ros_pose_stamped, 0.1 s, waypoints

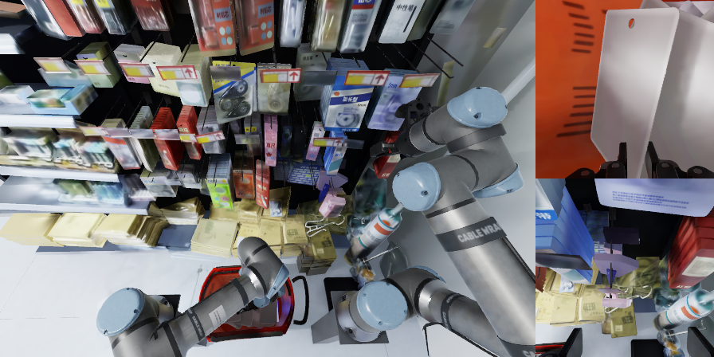R 371 -418 1164, 47 0 -88, -1 -100 -1, 88. L 107 114 166, -24 73 -64, 20 -60 -77, 19. Camera -115 -31 1662, 63 -2 -78, -2 -100 1
right_pose: {position: {x: 0.3710, y: -0.4176, z: 1.1636}, orientation: {x: -0.970, y: 0.005, z: -0.242, w: 0.002}}
right_gripper: {position: 0.0876}
left_pose: {position: {x: 0.1073, y: 0.1138, z: 0.1655}, orientation: {x: -0.893, y: -0.145, z: 0.067, w: 0.421}}
left_gripper: {position: 0.0194}

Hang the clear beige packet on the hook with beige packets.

left_pose: {position: {x: 0.1036, y: 0.1160, z: 0.1659}, orientation: {x: -0.890, y: -0.153, z: 0.073, w: 0.424}}
left_gripper: {position: 0.0198}
